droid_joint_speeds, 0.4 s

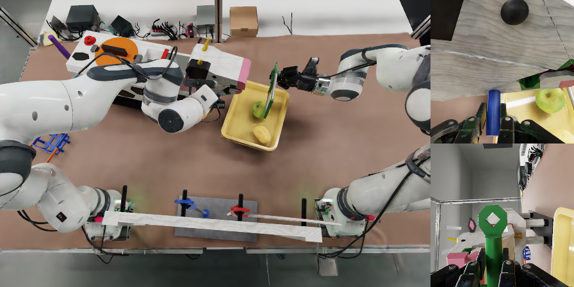R joints 2 13 3 -138 109 100 -62, 519 -230 261, 25 97 0, 0 0 -100, 21. L joints -44 1 -9 -131 76 162 -113, 389 18 267, 59 -37 -72, -23 -93 28, 18. Camera -85 10 1040, 35 2 -94, 0 -100 -2

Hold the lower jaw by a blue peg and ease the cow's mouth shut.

[0.00, -0.09, 0.00, -0.10, -0.08, -0.12, -0.09, 1.00, 0.00, 0.00, 0.00, 0.00, 0.00, 0.02, 0.00, 0.40]
